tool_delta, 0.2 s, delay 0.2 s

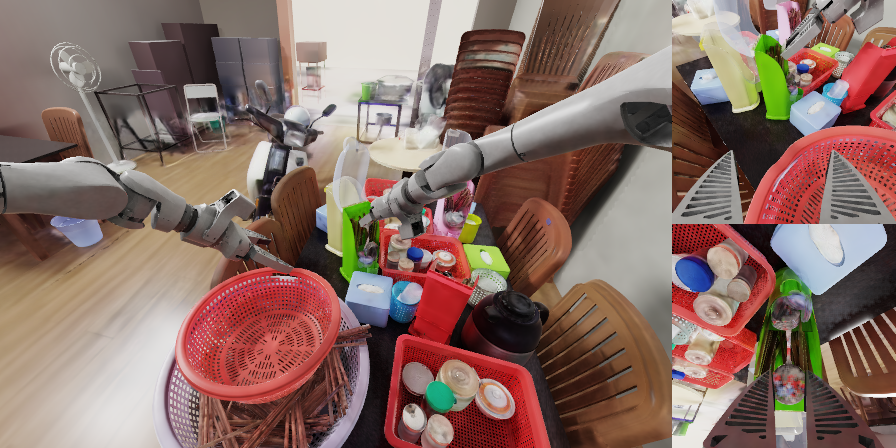R 106 485 690, -32 74 59, -87 2 -50, 41. L -151 481 529, 56 73 39, 57 0 -82, 119. Base. Camera 746, 0 58 81, 100 -1 0

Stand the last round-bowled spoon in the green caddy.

R512500519500501500459 L500500500500500500501
